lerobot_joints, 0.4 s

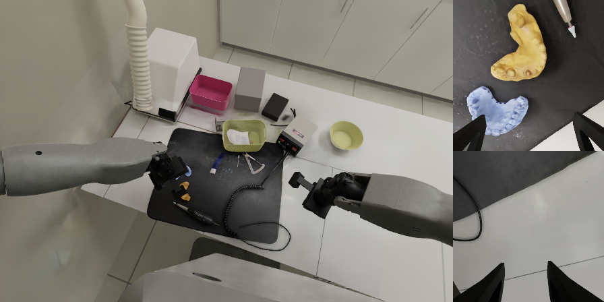R joints -63 -56 111 115 -61 -54 -7, 352 -166 142, 3 9 -100, 93 -38 0, 40. L joints 35 66 -86 -104 -34 6 52, 343 319 65, 0 -1 -100, -73 69 0, 80. Torso joints -136. Base. Head 14 66. Camera 145 72 878, 40 9 -91, 23 -97 1
{"right_j1.pos": -63.1, "right_j2.pos": -55.6, "right_j3.pos": 111.4, "right_j4.pos": 115.2, "right_j5.pos": -61.4, "right_j6.pos": -54.3, "right_j7.pos": -7.3, "right_grip.pos": 44, "left_j1.pos": 35.2, "left_j2.pos": 66.4, "left_j3.pos": -86.0, "left_j4.pos": -104.1, "left_j5.pos": -34.0, "left_j6.pos": 5.5, "left_j7.pos": 52.1, "left_grip.pos": 89, "t1.pos": -136.2, "forward.pos": 0.0, "left.pos": 0.0, "turn_left.pos": 0.0, "pan.pos": 14.2, "tilt.pos": 65.8}

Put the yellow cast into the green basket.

{"right_j1.pos": -63.1, "right_j2.pos": -55.6, "right_j3.pos": 111.4, "right_j4.pos": 115.2, "right_j5.pos": -61.4, "right_j6.pos": -54.3, "right_j7.pos": -7.3, "right_grip.pos": 44, "left_j1.pos": 34.0, "left_j2.pos": 64.7, "left_j3.pos": -85.8, "left_j4.pos": -104.9, "left_j5.pos": -32.9, "left_j6.pos": 11.8, "left_j7.pos": 53.0, "left_grip.pos": 91, "t1.pos": -136.2, "forward.pos": 0.0, "left.pos": 0.0, "turn_left.pos": 0.0, "pan.pos": 14.2, "tilt.pos": 65.8}
